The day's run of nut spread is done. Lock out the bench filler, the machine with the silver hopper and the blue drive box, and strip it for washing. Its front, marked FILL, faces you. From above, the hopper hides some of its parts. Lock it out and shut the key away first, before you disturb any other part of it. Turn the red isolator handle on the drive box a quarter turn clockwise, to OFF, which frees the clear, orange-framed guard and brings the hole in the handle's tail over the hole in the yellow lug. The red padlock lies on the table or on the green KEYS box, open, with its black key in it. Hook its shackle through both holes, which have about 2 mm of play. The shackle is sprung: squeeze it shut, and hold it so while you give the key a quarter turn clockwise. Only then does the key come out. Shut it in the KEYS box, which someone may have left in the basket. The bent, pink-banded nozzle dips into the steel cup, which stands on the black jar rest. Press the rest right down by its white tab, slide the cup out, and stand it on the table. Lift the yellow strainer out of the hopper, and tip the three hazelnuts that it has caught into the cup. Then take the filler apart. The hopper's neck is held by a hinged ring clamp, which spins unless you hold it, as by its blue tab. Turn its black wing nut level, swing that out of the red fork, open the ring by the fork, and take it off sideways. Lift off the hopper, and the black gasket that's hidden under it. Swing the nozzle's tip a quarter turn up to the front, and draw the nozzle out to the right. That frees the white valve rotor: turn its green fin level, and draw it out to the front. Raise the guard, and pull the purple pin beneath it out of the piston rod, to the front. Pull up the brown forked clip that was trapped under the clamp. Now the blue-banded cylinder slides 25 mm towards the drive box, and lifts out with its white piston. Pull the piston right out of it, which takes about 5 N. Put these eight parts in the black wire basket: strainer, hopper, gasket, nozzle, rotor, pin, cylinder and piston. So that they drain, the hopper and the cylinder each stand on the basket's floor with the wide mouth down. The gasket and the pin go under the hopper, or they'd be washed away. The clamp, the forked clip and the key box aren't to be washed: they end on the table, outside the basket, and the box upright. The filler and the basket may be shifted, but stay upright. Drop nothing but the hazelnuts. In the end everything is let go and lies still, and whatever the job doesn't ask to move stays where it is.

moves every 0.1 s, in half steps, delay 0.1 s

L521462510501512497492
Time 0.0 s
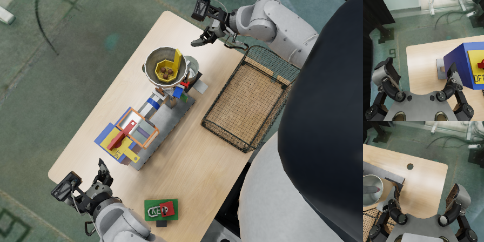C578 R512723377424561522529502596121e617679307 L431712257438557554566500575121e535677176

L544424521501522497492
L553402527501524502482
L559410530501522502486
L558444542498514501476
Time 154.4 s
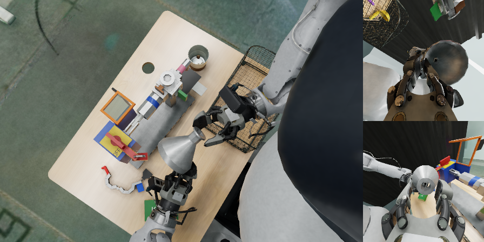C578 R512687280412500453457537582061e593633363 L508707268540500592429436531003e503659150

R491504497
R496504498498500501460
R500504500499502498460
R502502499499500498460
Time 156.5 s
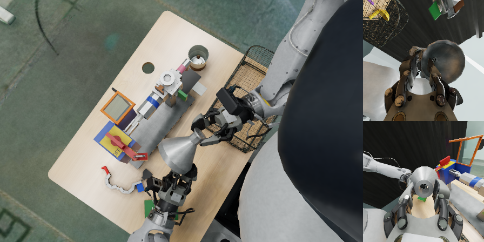C578 R510687279411501454457537583048e592632363 L506708266541499591430436531021e502658150

R512480518521490481490 L448496468505508518500
R528474541525490480490 L451470475510514525500
R542478554524488481490 L454462479508516529500
R529488546516496489490 L469472487505512521500
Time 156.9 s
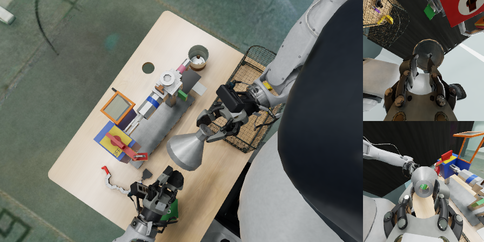C578 R516685282418519447454532583048e603622364 L497705260548500588441426532021e498656151

R526496548514498493490e608480474 L479474490505512518506
R543510545517492486490 L482470488506514520506
R539510553517496486490 L478468489506512520500
R535512554516496489490 L480468492505514521500
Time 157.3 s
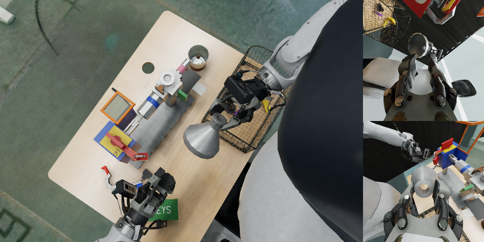C578 R525687290425534444450527583048e625617359 L492698259555503584454417533026e493652150

R541522552518494488490 L485468493506516523500
R537524550516496489490 L484468494505514521500
R535532547516496489490 L487470495505514521500
R540544543520494486490 L489468495504516524500
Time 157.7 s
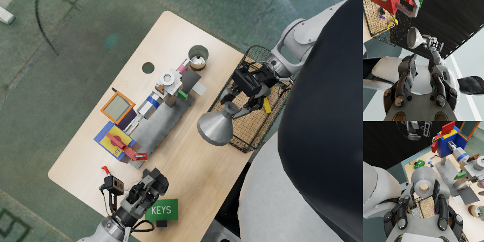C578 R533691298432547444447521582048e642620348 L489691258562508578470410533026e489649151

R536542538517494486490 L491470497505514521500
R532546536517494486490e499488503 L494472499505514521506
R534556535521492485490e489486512 L497472502503516522506
R534554528519492485490 L497472502502516520500
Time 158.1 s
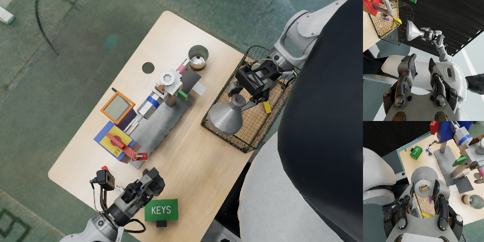C578 R540700305440560447444515581048e645619346 L488685258569515571487406532030e485646152

R529556524517492486490 L498474504503516522500
R525564526520490486490 L501476504503516522500
R525562522520490486490 L502476506502514520500
R522562519520490486490 L503478508502514520505e475476510
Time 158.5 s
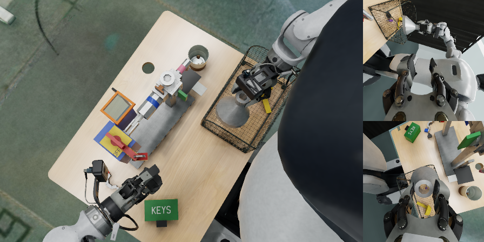C578 R545711310449572453440509579048e641618349 L488680259573524564505405529032e482644154

R521568517520490486490 L506478508501516523505e474474511
R520566515518490488490 L506484508500514522500
R518568512520490486490 L508484512502516520500
R518572512521490485490 L509486513502516520500
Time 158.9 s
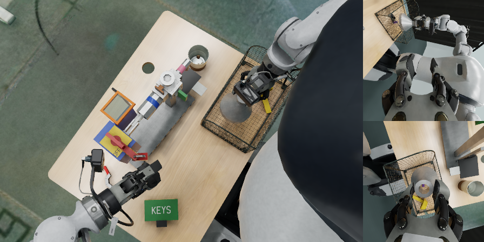C578 R548724314458582461436503577048e631618356 L489675261575534557522406526036e478640156

R518570509520488486490 L511486516502516520500
R514542503510492490490 L514488520501518523505e472480527
R509516499e492508503 L517486525502522528505e468476534
R503504501e509506496 L517488532504524531506
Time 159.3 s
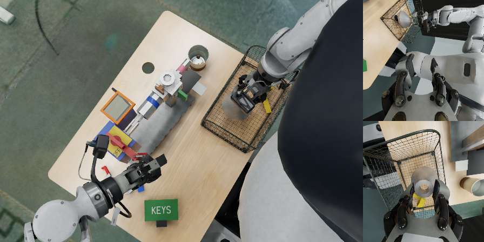C578 R551733316465588468432500573048e619618362 L492672265575544548540411520039e473639161

R502502503 L517490535504524531500
R504504502 L516496537504524531500
R502502503 L516500540504524531500e470476555
R502502503 L515506543504524531500e469470558
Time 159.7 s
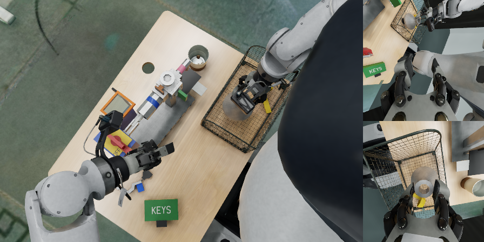C578 R551734316466588468432500573048e620619361 L495670272571559538561421508044e468637172

R502502503 L511512544506524533500
R502502503 L507516546506522530500
R502502503 L506518547506522530500
L502524549506524530500e482468566
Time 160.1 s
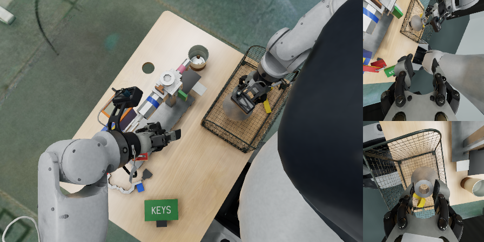C578 R551734316466588468432500573048e620619361 L497672282562572530577437493044e464633184

L501526550508524529500e485460566
L491534550506522530500
L490538553506524530500
L489542554508524529500
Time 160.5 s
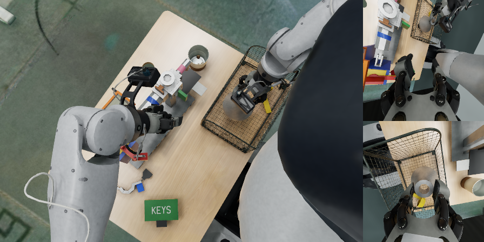C578 R551734316466588468432500573048e620619361 L497677292551583525586455475044e462628197

L487544555509524528500e504476563
L481548554509522528500e505474560
L475550551508522529500
L483534531504512517500
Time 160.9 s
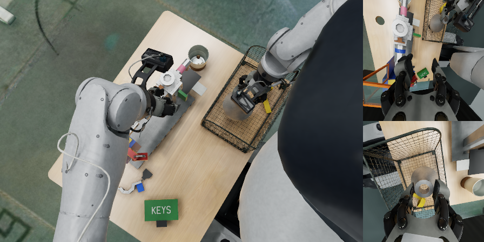C578 R551734316466588468432500573048e620619361 L495685303538590524587475457044e463625209

L483532531505512514500
L476538536507514517500
L481538535505514518500
L484532526505512514500
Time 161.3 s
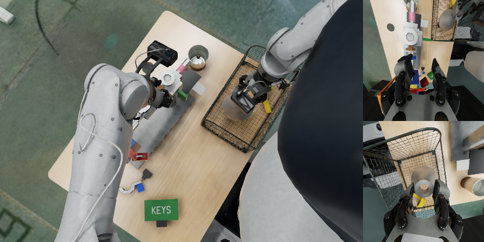C578 R551734316466588468432500573048e620619361 L492692311530592525584487447044e465625217

L485528520502508511500
L484524516501506509500
L489522512503506508500
L491518508502504506500
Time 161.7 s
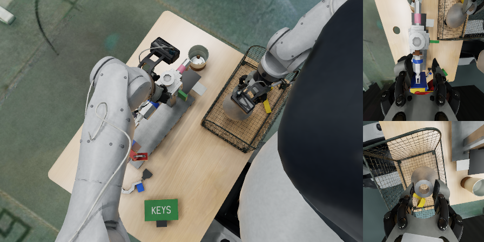C578 R551734316466588468432500573048e620619361 L489696315524594526580495441044e467625221

L492518506501502504500
L491516508501502504500
L490516507501504504500
L492516506501504504500
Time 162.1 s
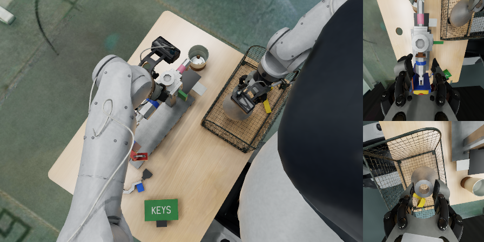C578 R551734316466588468432500573048e620619361 L488698317522594526579499438044e468626223

L494512502
L496508498
L496506498
L496506498
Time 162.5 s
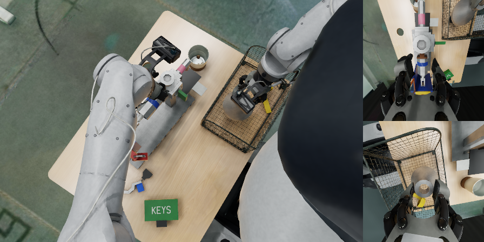C578 R551734316466588468432500573048e620619361 L488699318521594527578500437044e469626224

L496506498
L496506498
L496506498
L497504499
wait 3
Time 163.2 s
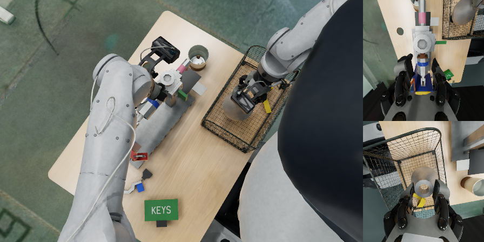C578 R551734316466588468432500573048e620620361 L487699318521594526578500438044e469626224

hold
R497526499497506502490
R496544498497510502490
R504550495497508499490
R503540491
R503534493
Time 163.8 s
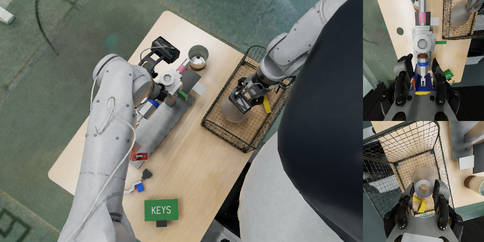C578 R550741316463587469437500577048e614622363 L487700318521594526578500438044e469626224

R499526496
R498520497
R498516497
R496512498
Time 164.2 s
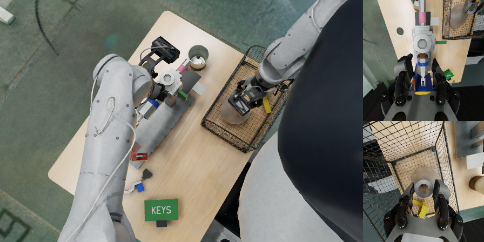C578 R551746316463588469437501577048e609625363 L487700318521594526578500438044e469626224

R499512498
R497514499
R498514497
R496506498498500501515
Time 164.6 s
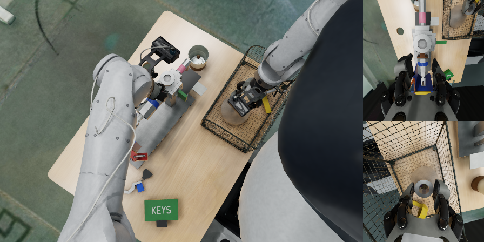C578 R551749316463587469437501577048e607626363 L487700318521594526578500438044e469626224

R499502498499500498515
R501502502499500498513
hold
hold
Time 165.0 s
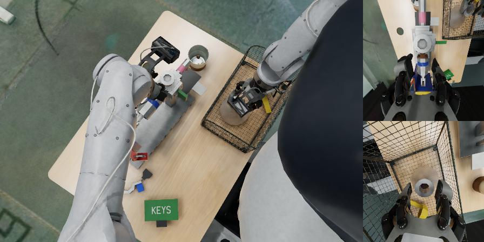C578 R551750316463587468437502577061e606627363 L487700318521594526578500438044e469626224

hold
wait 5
L501518502
L503538505
L503538501
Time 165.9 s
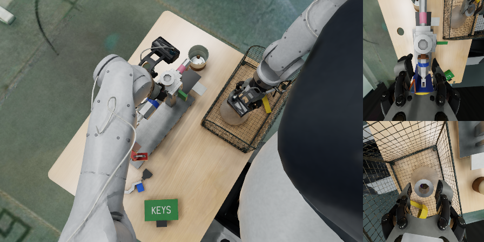C578 R551750316463587468437502577061e606627364 L487702319521594527578500438044e469627224

L502528499
L500520500
L502520499
L500512500500500500460
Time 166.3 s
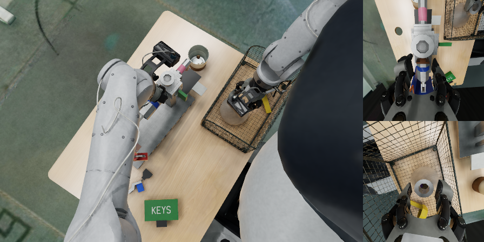C578 R551750316463587468437502577061e606627364 L487707319521594526578500438044e471630225

L500504500500500500460
L500500500500500500467
L502500499500500500467
L502500499500500500467
L502484499
L502468499
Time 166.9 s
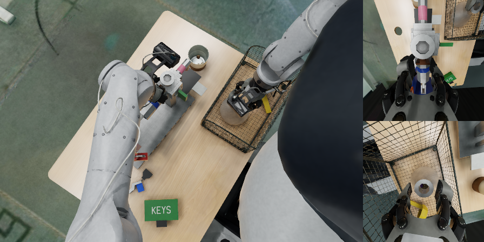C578 R551750316463587468437502577061e606627364 L487708319521594526578500438033e471630225

L501456502
L501454502
L501454502
L501454502
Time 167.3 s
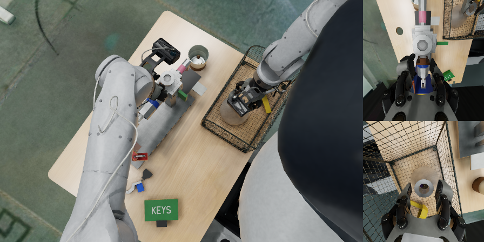C578 R551750316463587468437502577061e606627364 L487701318521594526578500438033e469627225

L501470502e497498495
L497486502e499506496
hold
hold
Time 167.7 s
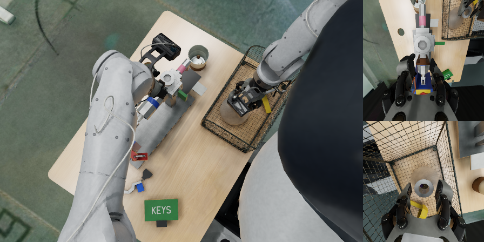C578 R551750316463587468437502577061e606627363 L488697319521594526578500438033e469626223

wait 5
R501480502 L513498474502498506490
R502458503498504501500 L528494449504498512490
R502446506498506501500 L539494434502498513490
R502464506 L528498456501500509490
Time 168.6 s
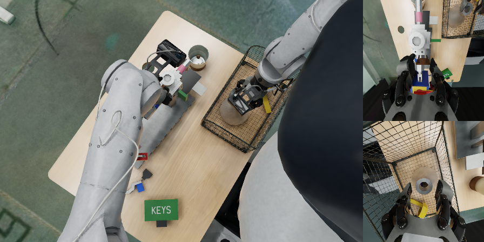C578 R551745316463587468437502578061e610624363 L491695313515595528579506439033e466627218

R503474515494512502500 L523518460505506511490
R510478522489520502500 L521538454510508518490
R513476530489524502500 L531550442510510518490
R514476527490522500500 L523558452510510515490
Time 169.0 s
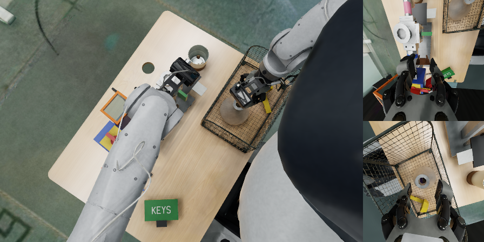C578 R551739319459585467445505583061e619621361 L495699304505594533576518437033e464628210

R512476528490522500500 L513566462510510518490
R509474530489524502500 L508572463510510518490
R505484521494516502500 L511548473504508509490e507530475
R506484520494514502500 L503548473504506509490e510532476
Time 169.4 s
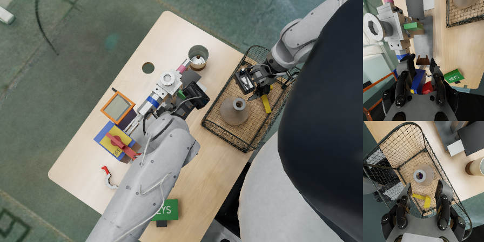C578 R554734324454582467457512590061e629618357 L497711297496591540568532434033e464633203

R509478520491518501500 L499556477509504516490
R510476529489524502500 L501574463507506517490
R506484520494516502500 L507552471504506509490
R506484520494514502500 L501548470505502511490
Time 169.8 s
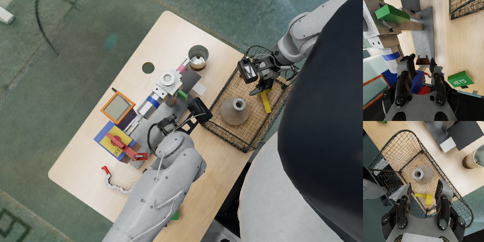C578 R555731328449580468468517593061e636617353 L496721293488588545562542434033e466639199

R509480523491518501500 L495554472509500516490
R512478531491522501500 L501572456505502518490
R510486522494516502500 L500550468504502512490
R509486520493516500500e517488486 L499550467504500512490
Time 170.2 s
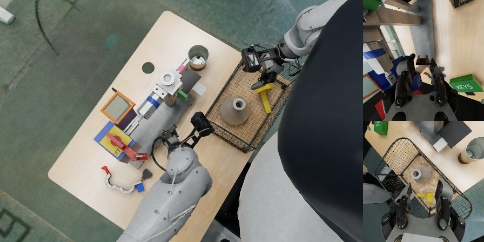C578 R556727332444577469479522595061e642616349 L495731287479584551556553436033e468644196

R509480523490520500500e519486485 L492554467507496517490
R514478527490522500500 L496572449504498519490e530544480
R514488517493514500500 L502548467502500513490e523532484
R512486518494514502500 L499548464504496512490
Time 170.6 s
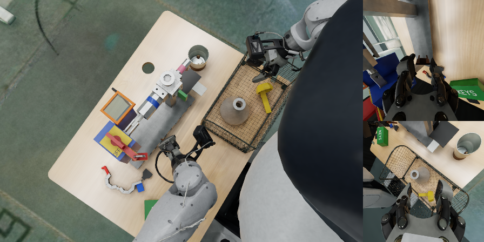C578 R558723336440575472491529595061e646614345 L493741281469578554549562439033e472649193

R511482524491518501500 L493550461507494517490
R514480527490520500500 L499564450503496518490
R511486519494514499500 L503544466502498511490
R509486520494514502500 L503538483
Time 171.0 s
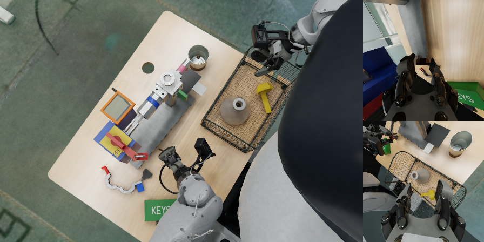C578 R559719340436573474501534594061e650613341 L492750274459572556544570443033e477655191

R508484519491516501500 L502538496
R511486519493516500500 L502538499499500503490
R509488516496512501500 L503530498
R508490512496510501500 L503524498
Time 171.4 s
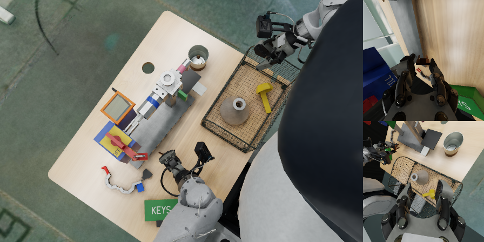C578 R561716344433571477510539591061e652612338 L491757273457571556543571444033e480658192

R507494507497506499500 L503516498
R504498502 L503514501
R503500501 L504516502
R502502499 L504516502
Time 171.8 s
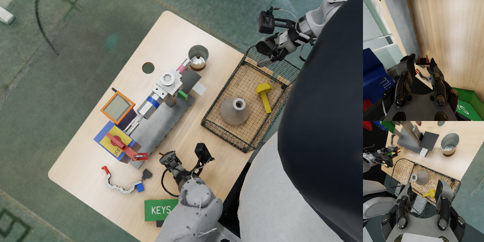C578 R561715346432570479513541590061e653612337 L491760272456571556543571444033e482660193

L503516501
L503514501
R503502498 L503508501502500499514
L503502501502500499513
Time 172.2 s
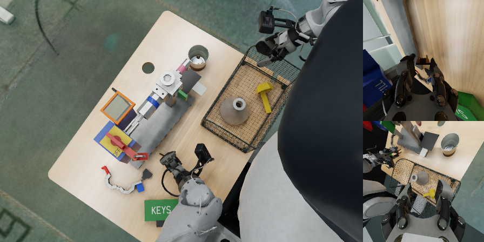C578 R561715346432570478513541590061e653612337 L492763272457571556543571444033e483661194

L501502502500500500512
hold
hold
hold
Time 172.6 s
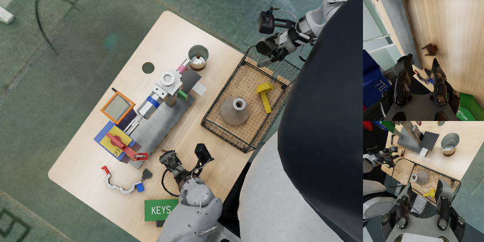C578 R561715345432570478513541590061e653612337 L492763272457570556543571444045e483661194

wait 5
R484504499506508505500 L502470499
R468508496515516511500 L500440500501498497500
R469506487512512511500 L497442502
R462504487512512514491 L487456495506490488500
